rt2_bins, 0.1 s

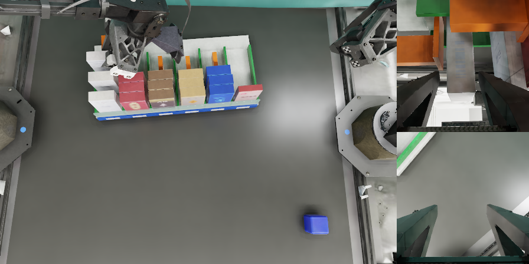R 154 -295 215, 29 33 -90, 75 -67 0, 43. L 159 189 99, -8 63 -77, -99 -11 1, 32. Camera -137 -3 677, 21 -3 -98, 1 -100 4

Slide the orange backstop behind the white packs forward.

0 128 128 128 128 128 128 61 128 128 128 128 128 128 107
